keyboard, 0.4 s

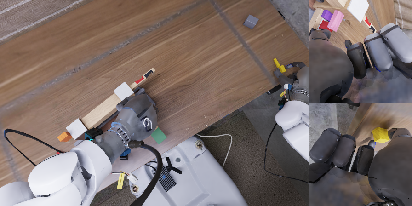R 515 753 303, -19 70 68, -96 1 -27, 32, tips -23 -143 236, -19 -180 236, -4 -138 138, 19 -142 130, 32 -145 124. L -48 546 88, -30 85 42, 75 -6 66, 36, tips -50 145 229, -47 187 230, -18 138 131, 4 142 127, 22 144 123. Camera 768, 0 98 21, 100 0 0

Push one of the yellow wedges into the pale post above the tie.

R> d1 f1 w1 x32 thumb 4 -10 -5 index 4 12 -6 L> z2
